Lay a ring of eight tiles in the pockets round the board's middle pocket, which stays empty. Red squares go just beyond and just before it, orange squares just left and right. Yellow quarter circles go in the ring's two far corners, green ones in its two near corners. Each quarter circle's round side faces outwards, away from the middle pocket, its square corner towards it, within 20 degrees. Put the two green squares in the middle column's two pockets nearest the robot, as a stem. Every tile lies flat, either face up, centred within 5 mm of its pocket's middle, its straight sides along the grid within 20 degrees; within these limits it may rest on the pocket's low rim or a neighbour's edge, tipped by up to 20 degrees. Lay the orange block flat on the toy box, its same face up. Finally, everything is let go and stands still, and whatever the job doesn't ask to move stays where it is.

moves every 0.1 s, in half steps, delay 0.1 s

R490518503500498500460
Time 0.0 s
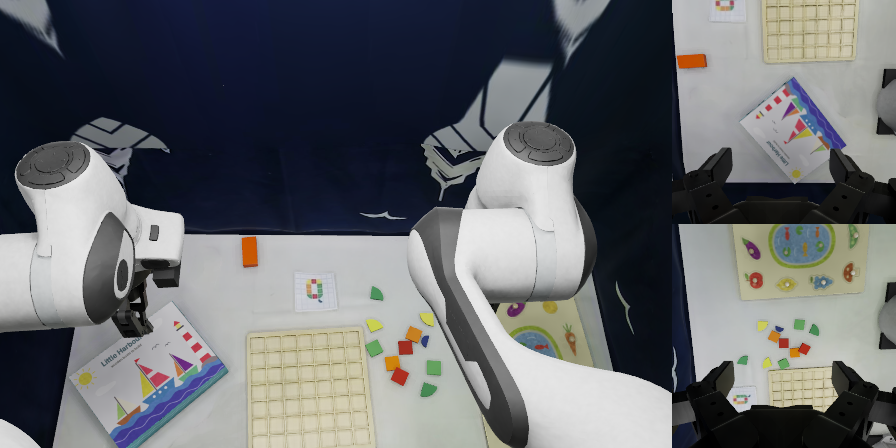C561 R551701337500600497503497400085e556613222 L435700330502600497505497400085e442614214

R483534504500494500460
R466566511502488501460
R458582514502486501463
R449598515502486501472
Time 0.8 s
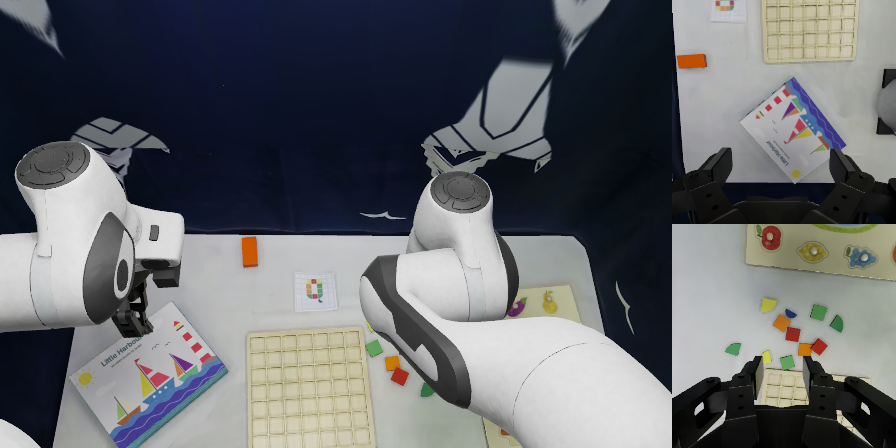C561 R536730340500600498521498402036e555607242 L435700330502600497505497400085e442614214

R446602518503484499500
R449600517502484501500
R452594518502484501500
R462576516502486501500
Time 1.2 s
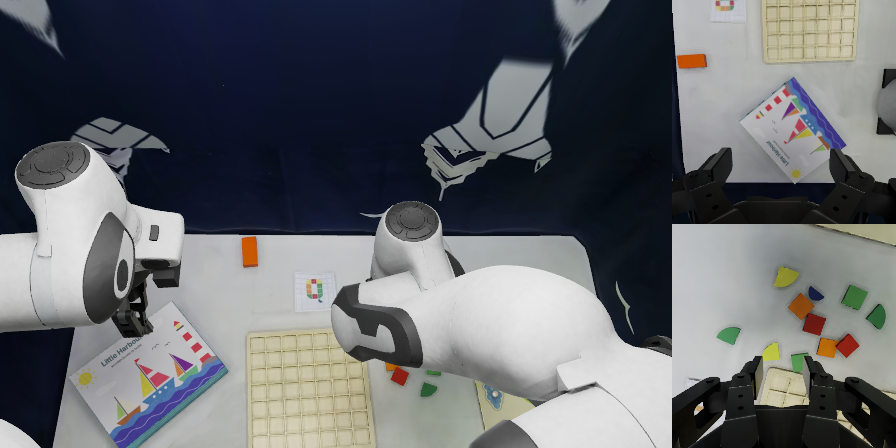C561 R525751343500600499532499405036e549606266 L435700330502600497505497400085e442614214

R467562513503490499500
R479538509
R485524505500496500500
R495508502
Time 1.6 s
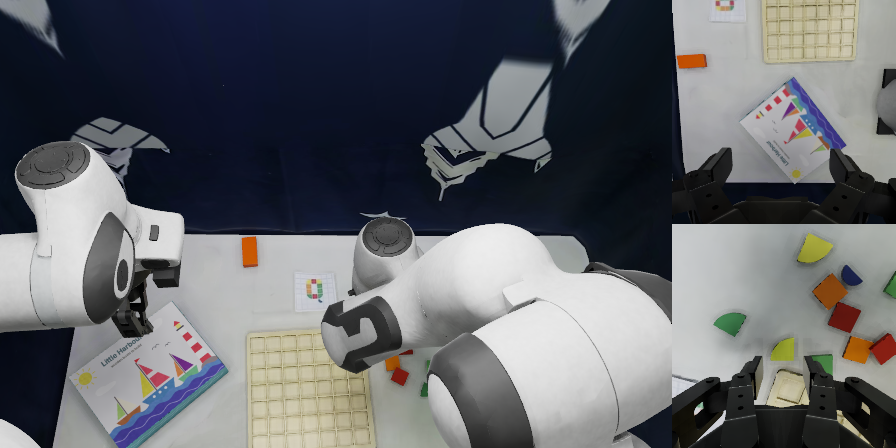C561 R519763345500600500539500408036e545610281 L435700330502600497505497400085e442614214

hold
hold
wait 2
R503512499500502500500
R503522499500504500500
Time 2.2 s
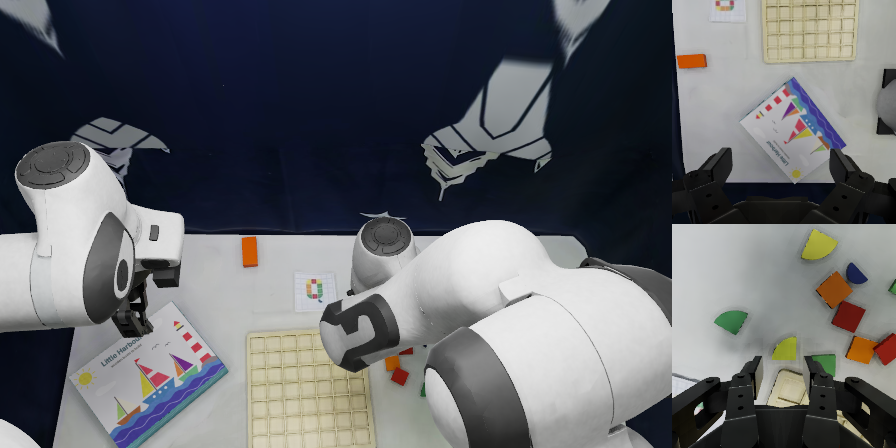C561 R519763345500600500539500408036e545610283 L435700330502600497505497400085e442614214

R502532501
R501532503
R499520504
R499512502
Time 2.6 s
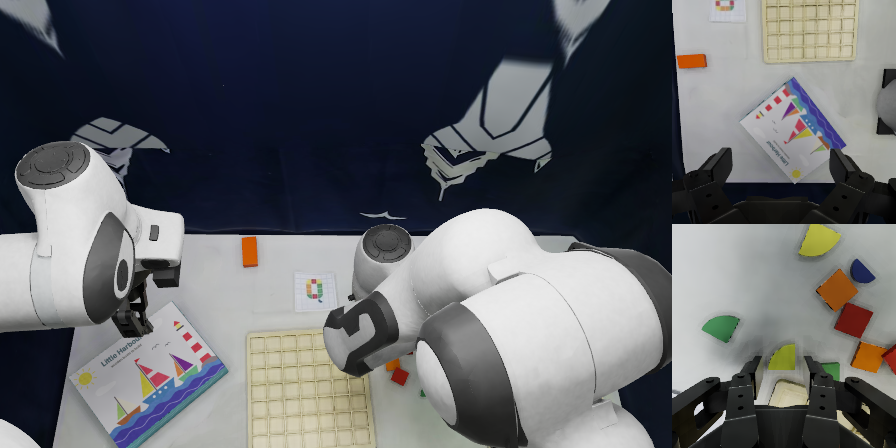C561 R520769345500600500538500407036e544613288 L435700330502600497505497400085e442614214

R499504502
hold
hold
hold
R499500502501502498476
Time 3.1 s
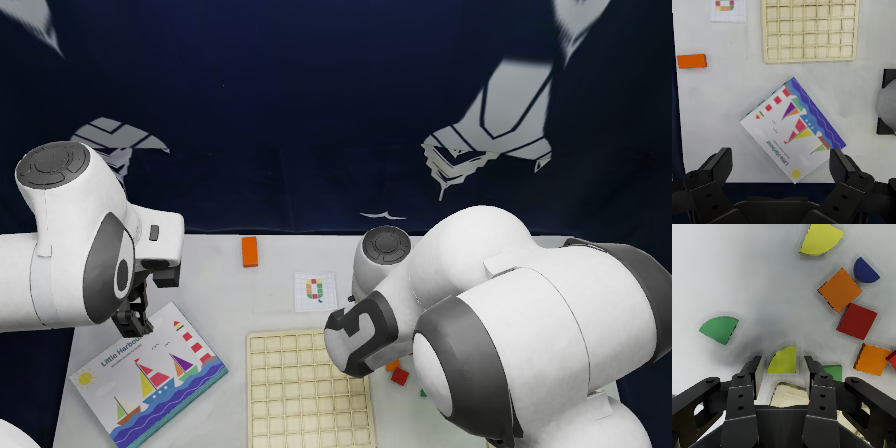C561 R520770345500600500538500407036e543613289 L435700330502600497505497400085e442614214

R499498502501502498476
R497498501500500500479
R500498500500500500488
R500500500500500500489
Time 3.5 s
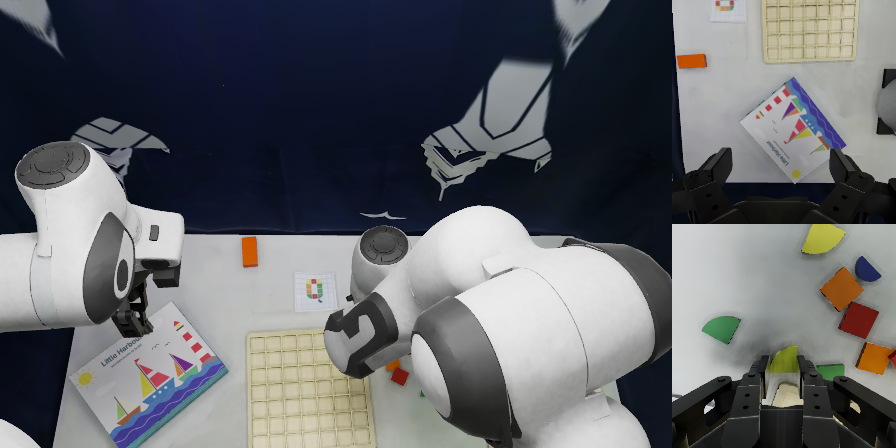C561 R519770345501600501537500407023e543613289 L435700330502600497505497400085e442614214

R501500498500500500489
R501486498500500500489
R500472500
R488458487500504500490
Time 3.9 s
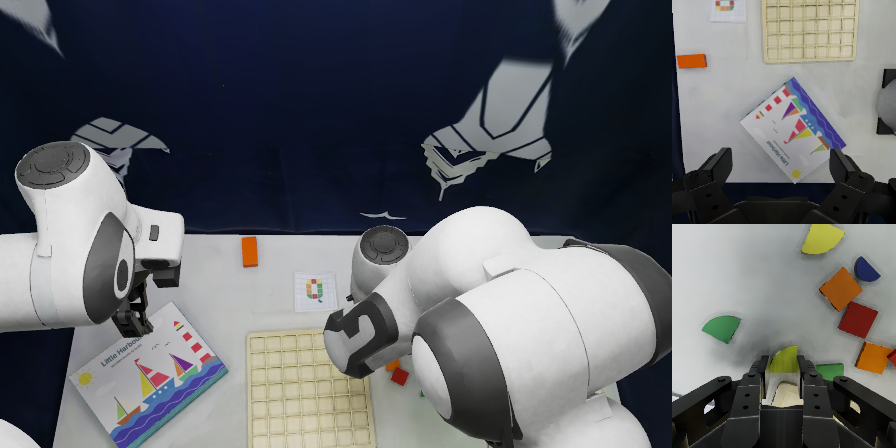C561 R519768346501600501537500407023e543613288 L435700330502600497505497400085e442614214

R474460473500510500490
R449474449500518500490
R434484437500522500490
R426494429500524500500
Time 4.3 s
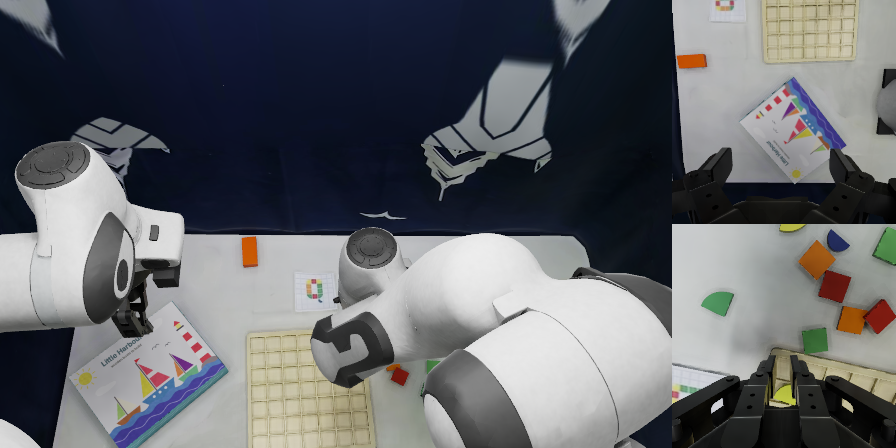C561 R512762339501600501528501404013e544609278 L435700330502600497505497400085e442614214

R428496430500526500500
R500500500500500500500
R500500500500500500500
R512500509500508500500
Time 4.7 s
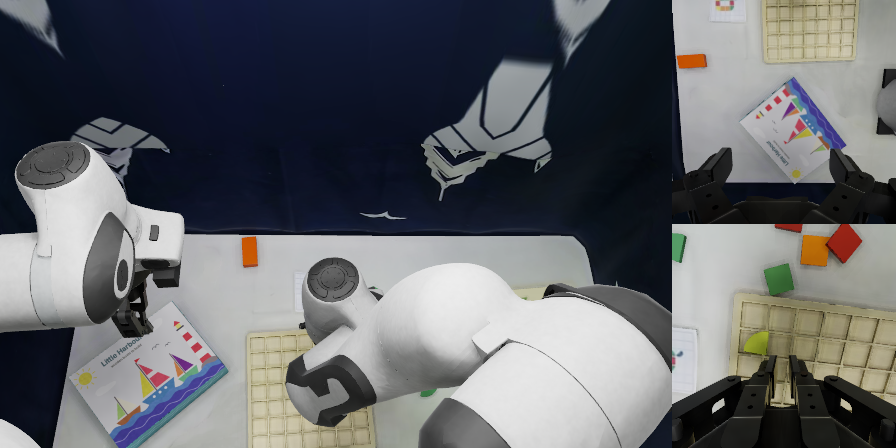C561 R504761331501600501519501402012e541608274 L435700330502600497505497400085e442614214

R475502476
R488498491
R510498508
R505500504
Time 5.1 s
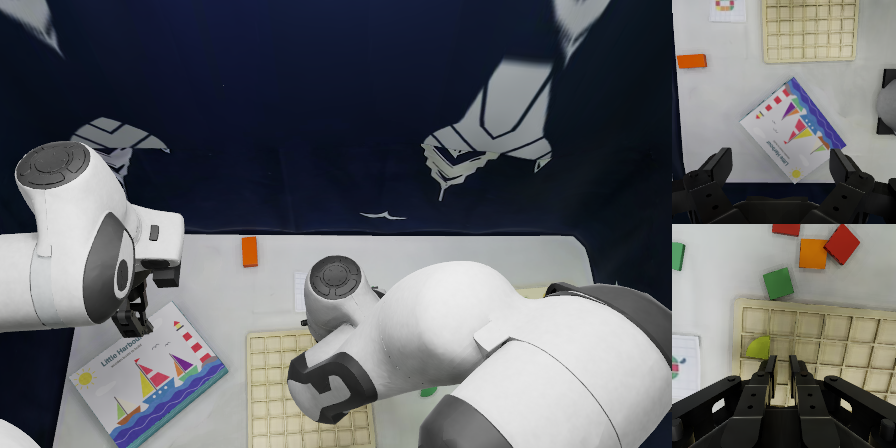C561 R503761330501600501516500401012e542608274 L435700330502600497505497400085e442614214

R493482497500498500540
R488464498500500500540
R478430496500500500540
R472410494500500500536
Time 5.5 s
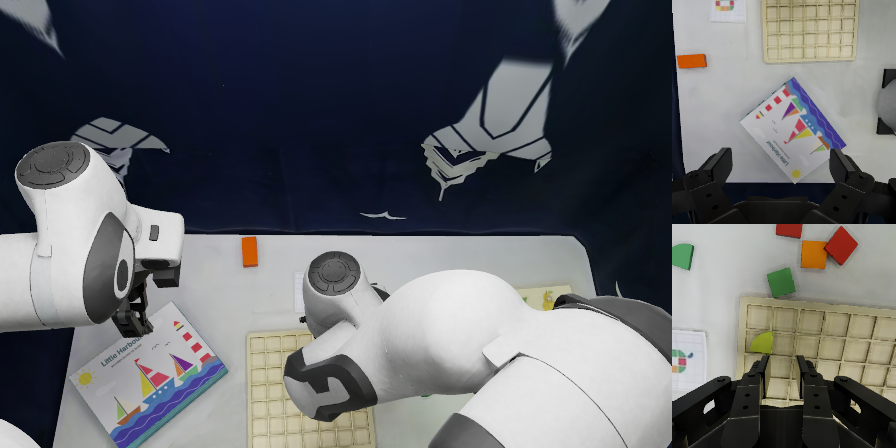C561 R501756330501600501517501401028e543607269 L435700330502600497505497400085e442614214

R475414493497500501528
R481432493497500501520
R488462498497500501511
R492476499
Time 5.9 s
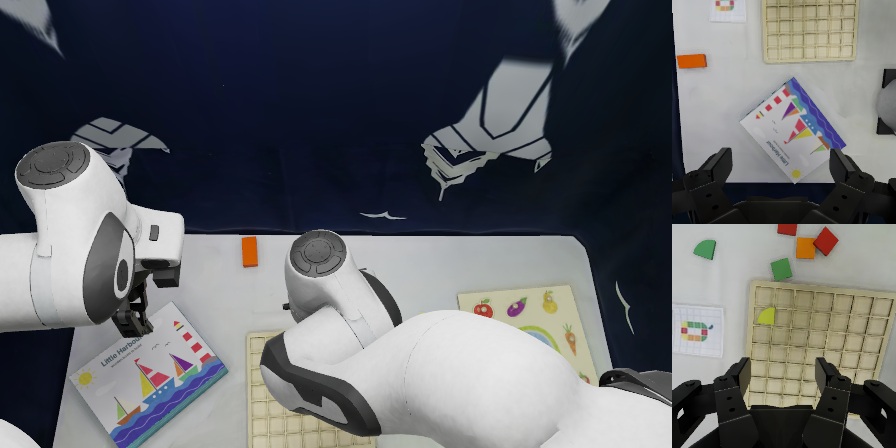C561 R496741329500600501517501401059e549605255 L435700330502600497505497400085e442614214

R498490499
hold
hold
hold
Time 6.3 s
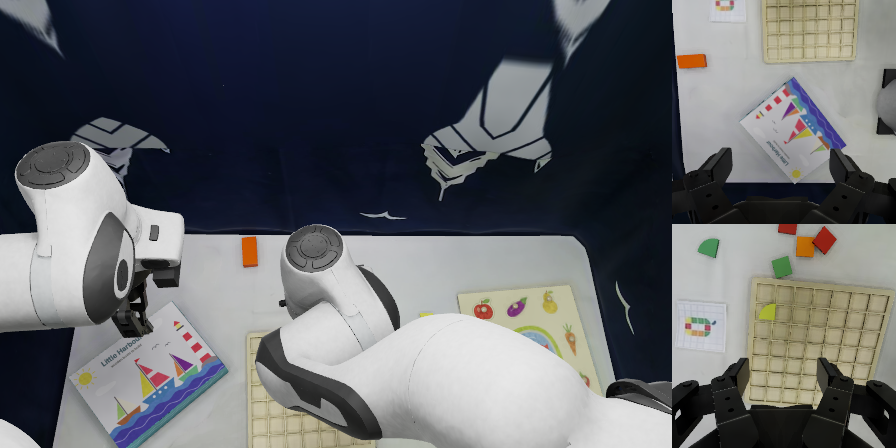C561 R495739329500600500517500401060e550605253 L435700330502600497505497400085e442614214

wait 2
R504508501500486500480
R505516504500472500480
R509530510502452501484
R512540513502436501493
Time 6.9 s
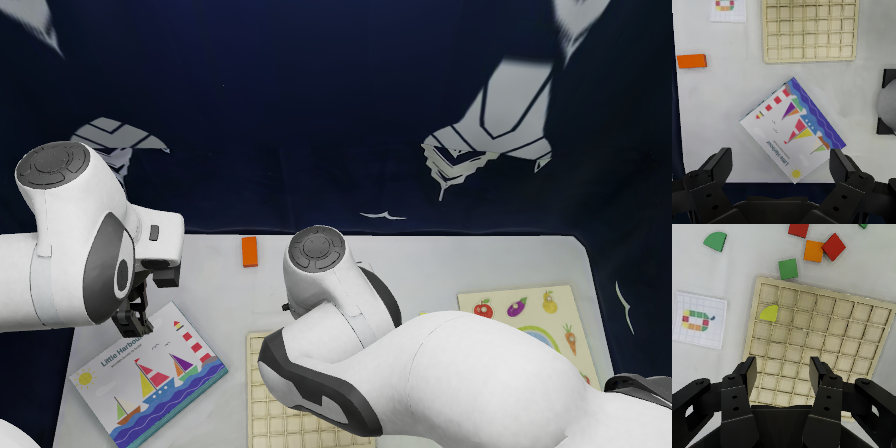C561 R496741329500600500532500405043e549606255 L435700330502600497505497400085e442614214

R516548515500426500500
R518550515500422500500
R515548516502420501500
R516548515502420501500
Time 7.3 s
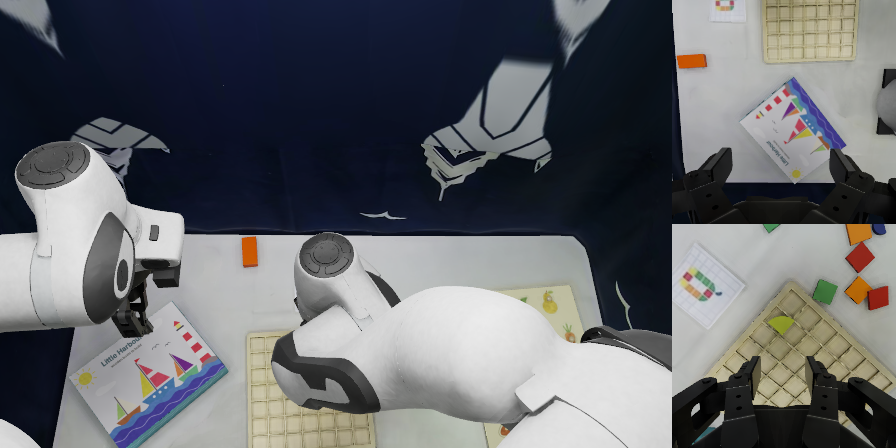C561 R500751333500600501582500443040e545606266 L435700330502600497505497400085e442614214

R514546514500424500500
R513546516500426500500
R510536514500440500500
R511530511500452500500
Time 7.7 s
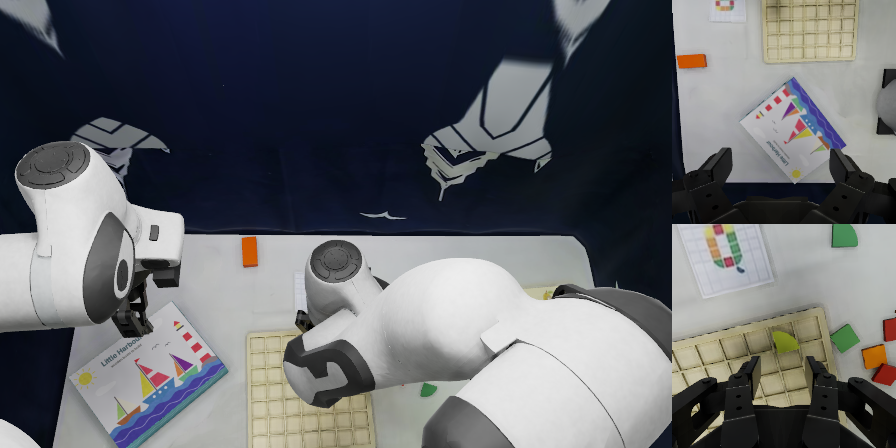C561 R502759335500600500599500487040e542608274 L435700330502600497505497400085e442614214

R506516507502468501500
R503510508502482501500
R501506503500492500500
hold
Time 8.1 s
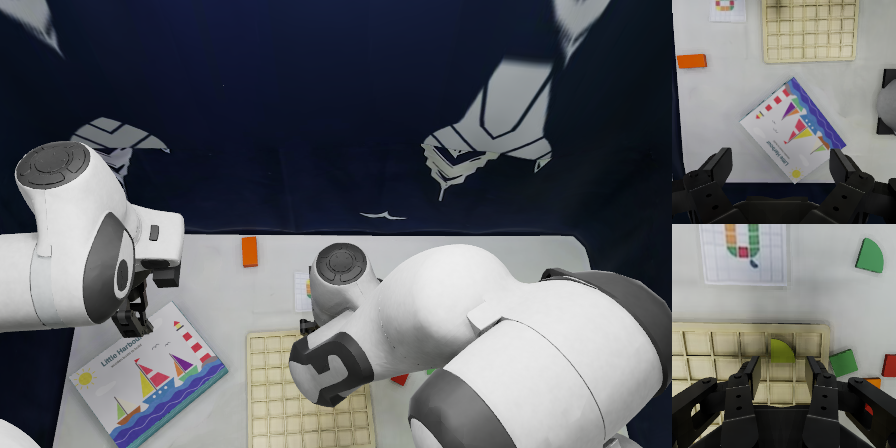C561 R503763336500600500600500508040e540610278 L435700330502600497505497400085e442614214

hold
hold
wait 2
R498508499
R500516500500496500500
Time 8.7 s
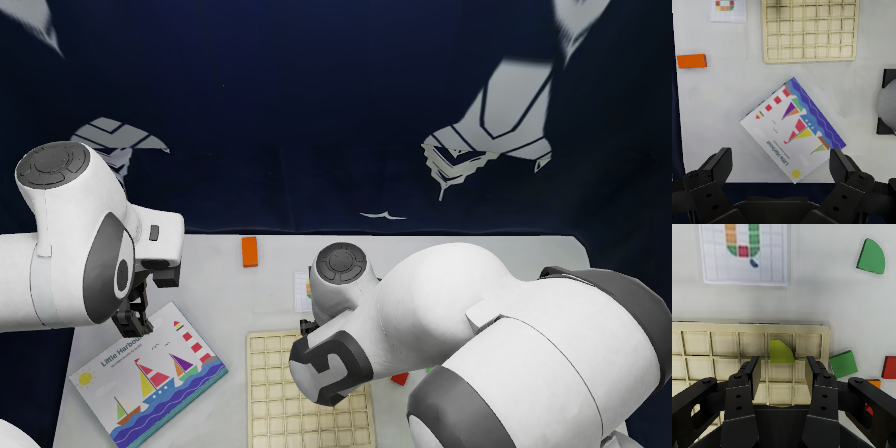C561 R503763336500600500600500508040e540610279 L435700330502600497505497400085e442614214

R499524502
R499524502
R499516502
R499508502
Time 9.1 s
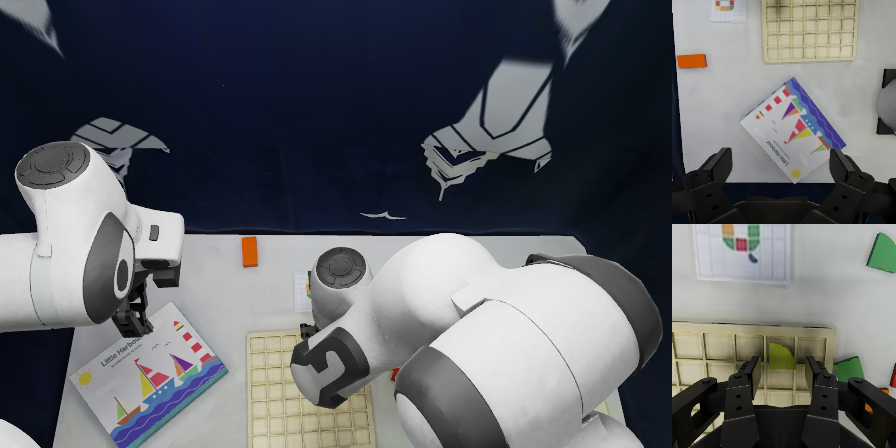C561 R503767336500600500599500510040e538612283 L435700330502600497505497400085e442614214

hold
hold
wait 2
R500502500500500500472
R500500500500500500472
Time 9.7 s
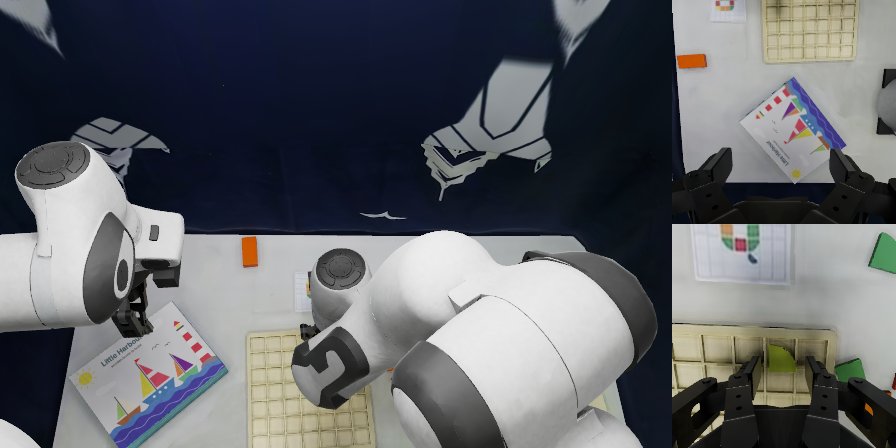C561 R503768336500600500600500510038e538612284 L435700330502600497505497400085e442614214

R500500500500500500475
R500498500500500500485
R500500500500500500489
R500500500500500500489
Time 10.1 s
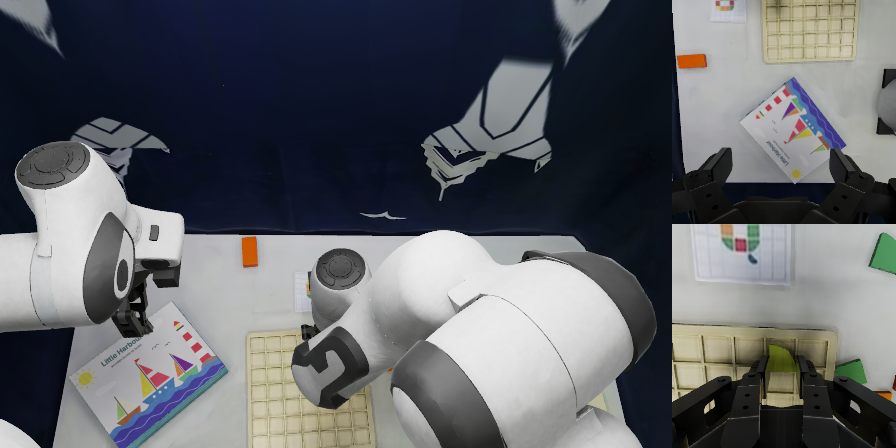C561 R503768336500600500600500510023e538612283 L435700330502600497505497400085e442614214

R500488500500500500489
R500476500
R493466480505500504490
R484466458507500509490
R474484434510502512490
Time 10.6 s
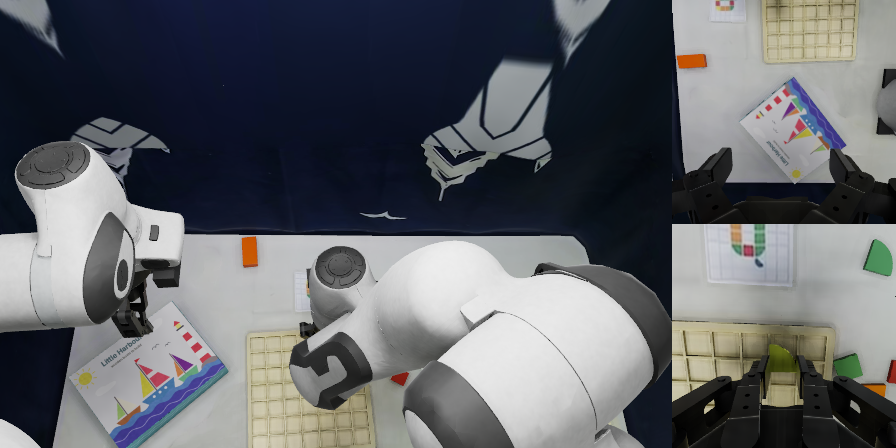C561 R502763335498600502600502510023e540610279 L435700330502600497505497400085e442614214

R471496431512502513490
R476512450511502511490
R489522468506502507490
R497524492
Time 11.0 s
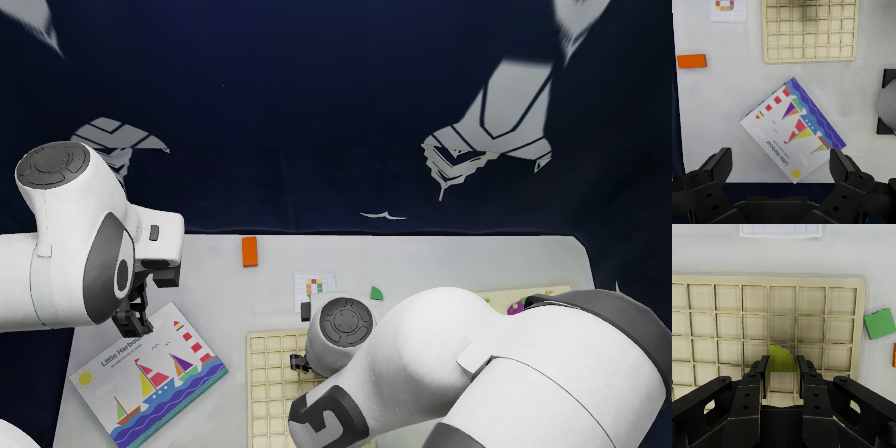C561 R497763323490599510599509509023e539608273 L435700330502600497505497400085e442614214

R497522501
R497512503
R497508501
hold
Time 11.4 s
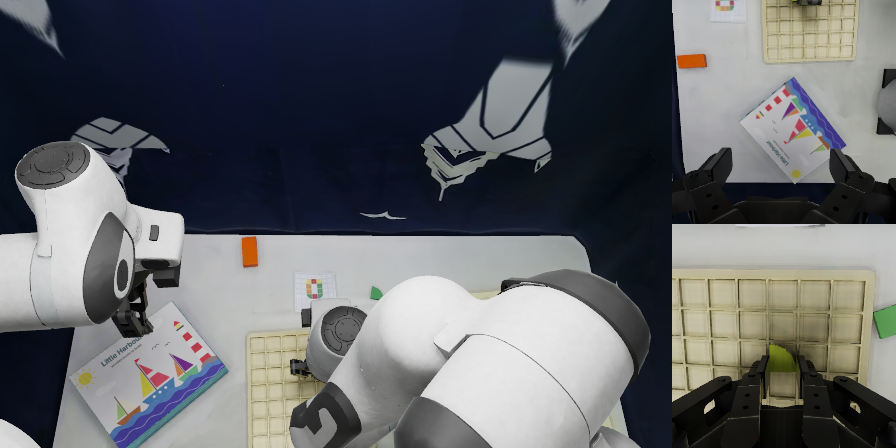C561 R497767322490599510599509509023e536610277 L435700330502600497505497400085e442614214

hold
hold
hold
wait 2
R500500500500500500517
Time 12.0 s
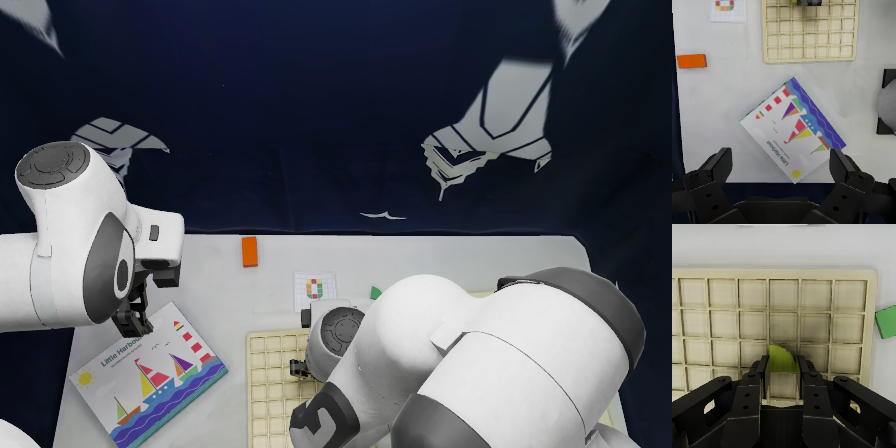C561 R496767322490599510599509509023e536610278 L435700330502600497505497400085e442614214

R500498500500500500517
R500496500500500500516
R500494500500500500508
R502484501
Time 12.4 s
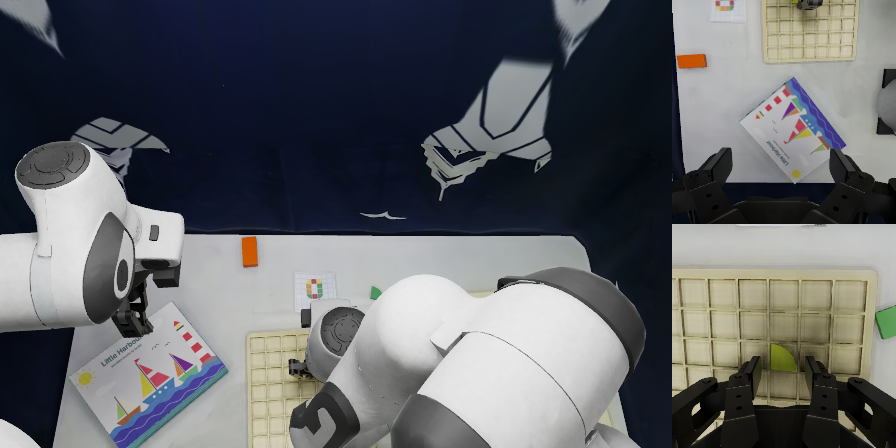C561 R496767322490599510599510509040e536610277 L435700330502600497505497400085e442614214

R503478499
R519474507501496498500
R535476515499494497500
R564482535498492495500
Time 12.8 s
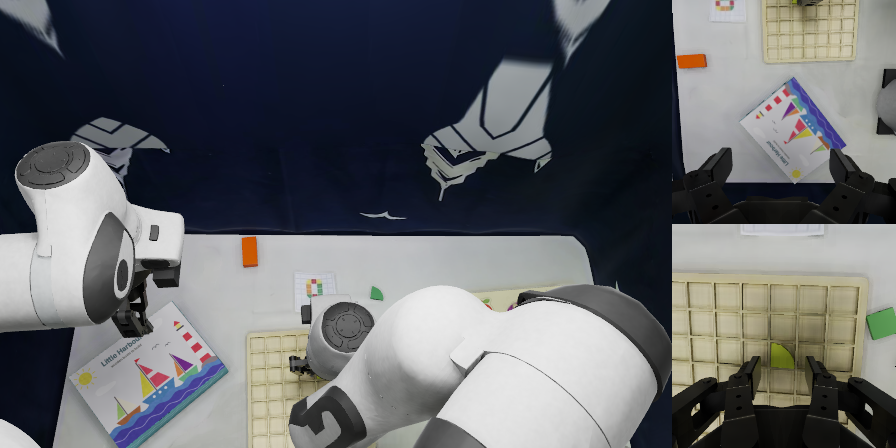C561 R498763323490599510599509510040e539608273 L435700330502600497505497400085e442614214

R579488545496488494500
R595496555496486494500
R598498557494486493500
R596498558494486493500
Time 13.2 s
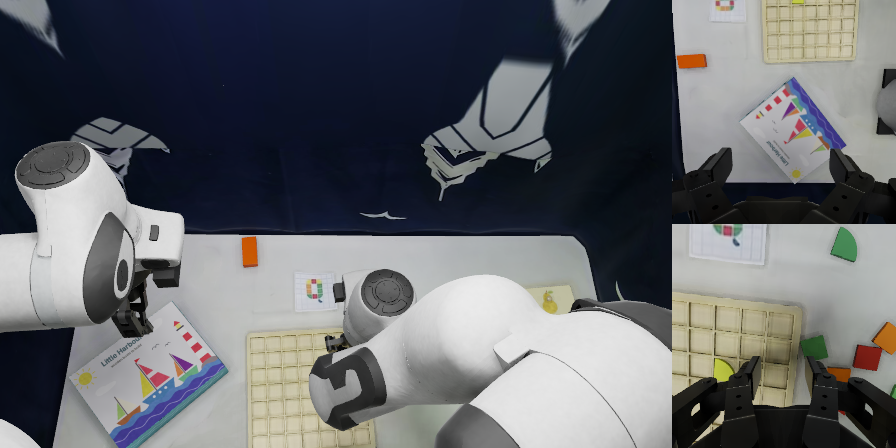C561 R517761334494600507598505520040e546607272 L435700330502600497505497400085e442614214

R596500558494484493500
R595502555496484494500
R590502551494486493500
R572502542495490496500
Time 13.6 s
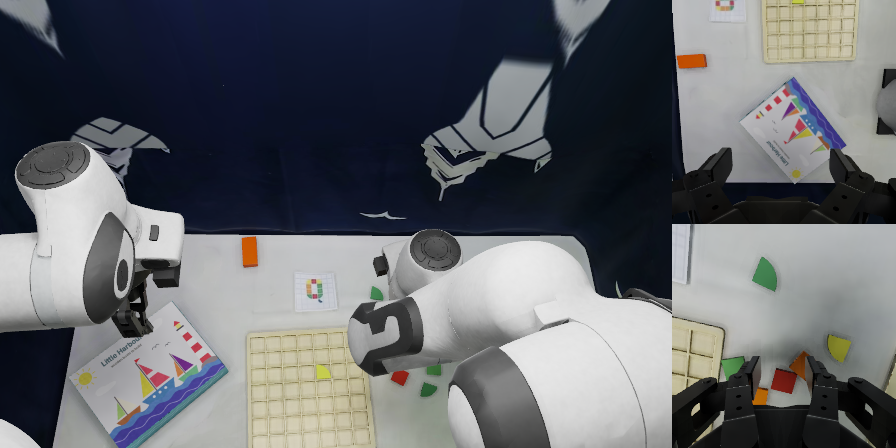C561 R534761344497600503596502529040e549608276 L435700330502600497505497400085e442614214

R557504535495492496500
R535510522498494499500
R523512513498496499500
R507508505
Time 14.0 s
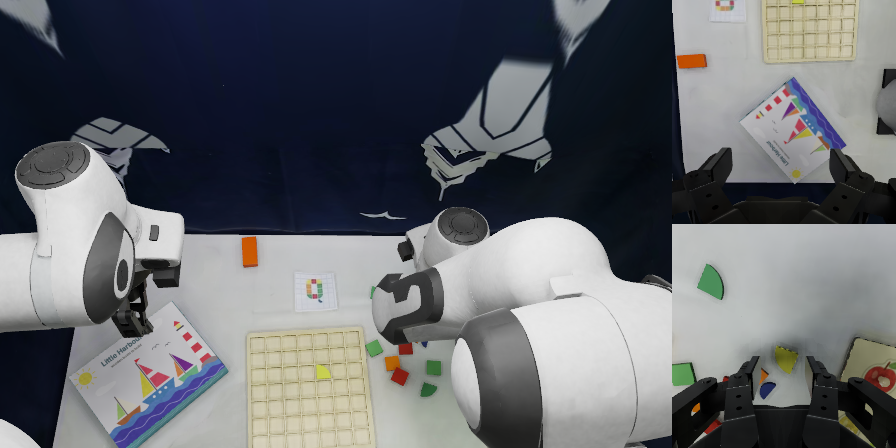C561 R545762351499600501594500534040e551609281 L435700330502600497505497400085e442614214

hold
hold
hold
R499510497500496500500
R499520497500494500500
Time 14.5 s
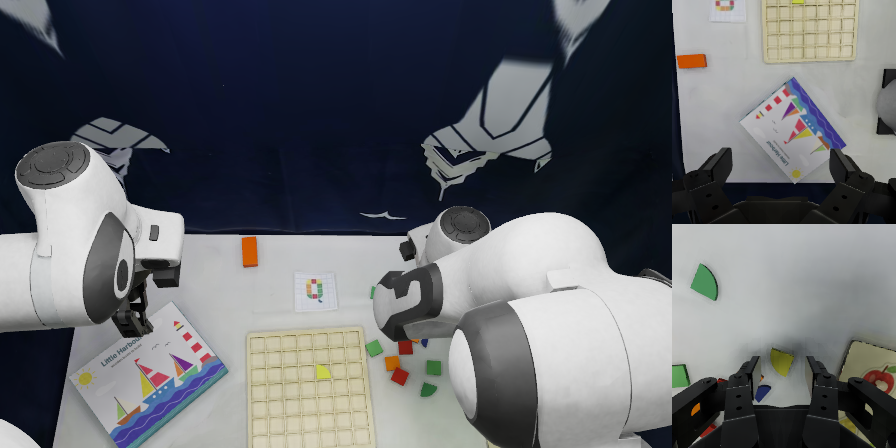C561 R546763351499600500594501535040e550610283 L435700330502600497505497400085e442614214

R501530498
R500532500500498500500
R499520502
R499512502
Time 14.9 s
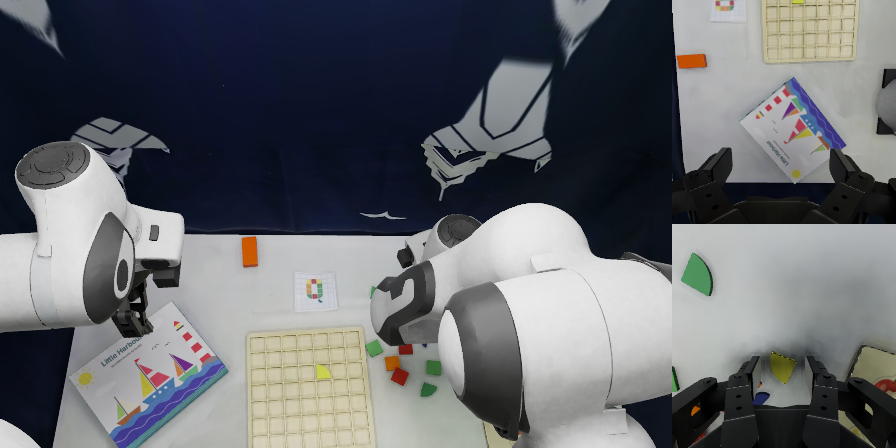C561 R546769350500600500593500537040e549612288 L435700330502600497505497400085e442614214

hold
hold
hold
hold
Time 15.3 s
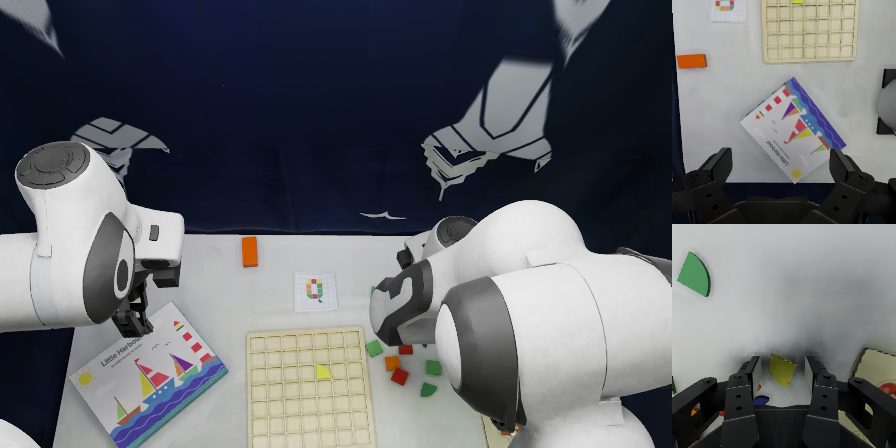C561 R546769350499600500593500537040e549613289 L435700330502600497505497400085e442614214

R501500503500500500472
R501500503500500500472
R500500500500500500476
R501500498500500500484
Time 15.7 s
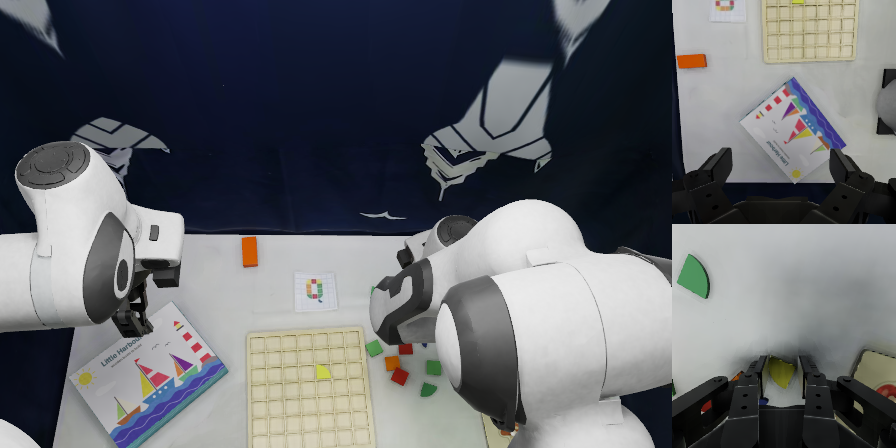C561 R546769351499600501593500537025e549613290 L435700330502600497505497400085e442614214

R501500498500500500489
R501500498500500500489
R501486498500500500489
R501472498
R484458492500512500490
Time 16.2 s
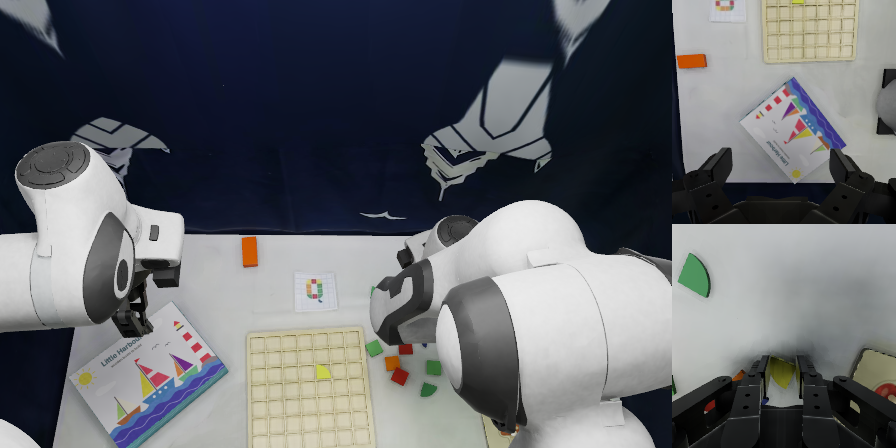C561 R546767351499600501593500537023e549612287 L435700330502600497505497400085e442614214

R465458485500522500490
R432472470500538500490
R417482464500554500490
R402492459501562498490
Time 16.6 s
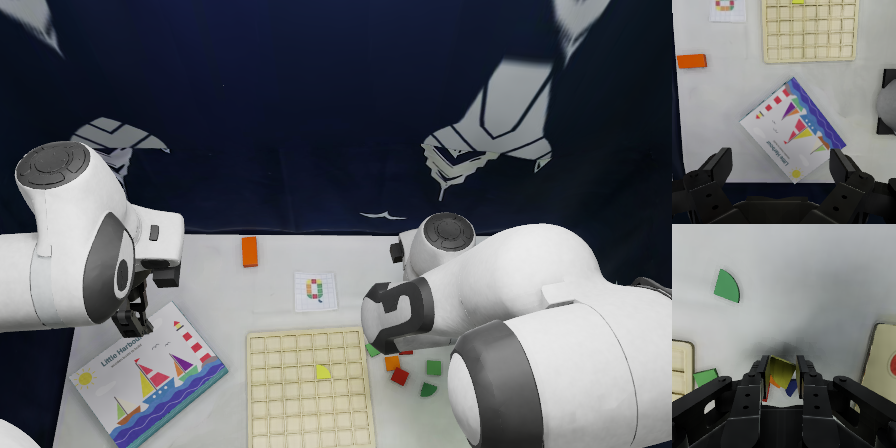C561 R537762347499600501599501516023e549609279 L435700330502600497505497400085e442614214

R397496457501566498490
R394498453501570498490
R391498454500570500490
R391496454500570500490
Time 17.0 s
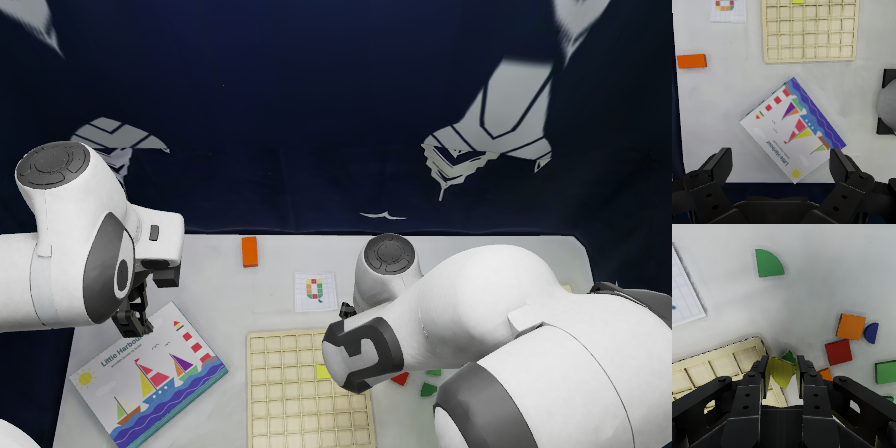C561 R517761337500600501595500468023e545608275 L435700330502600497505497400085e442614214

R391496454500568500490
R399498457500564500490
R403500461501562498490
R422504468501552498490
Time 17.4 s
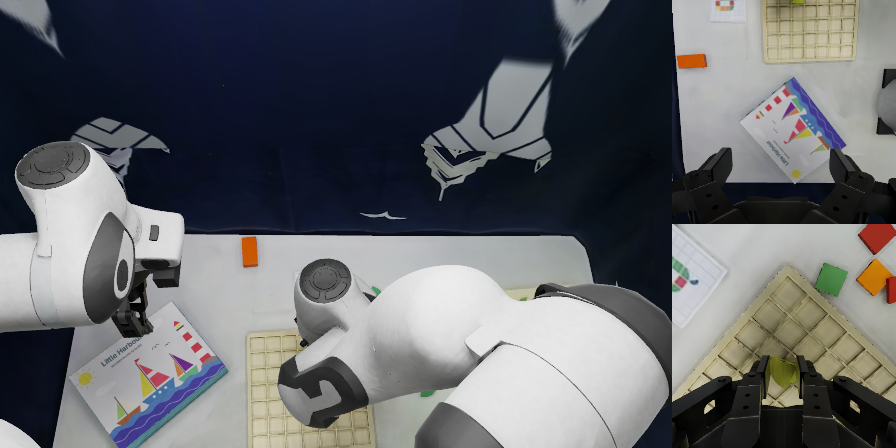C561 R496761327500600500568500427023e540609274 L435700330502600497505497400085e442614214

R435508475501540498490
R462520488500526500490
R474526495502516501490
R489526500502508501490
